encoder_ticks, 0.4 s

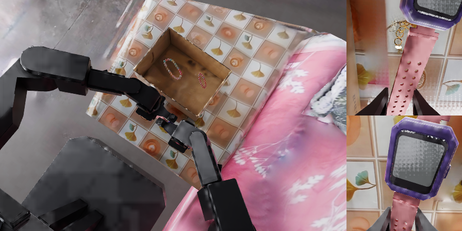R joints -72 41 93 -86 -63 42 69, 427 -197 80, 0 0 -100, 100 3 0, 25. L joints 75 -7 -99 69 73 -24 -72, 457 -43 80, 0 -3 -100, -100 -1 0, 26. Camera 344 -215 947, 16 11 -98, 55 -84 -1
1231,2511,3106,1064,1336,2522,2835,25,2905,1966,921,2832,2880,1778,1231,26

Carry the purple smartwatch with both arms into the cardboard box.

1231,2515,3104,1060,1338,2526,2828,19,2906,1963,924,2835,2879,1786,1233,18
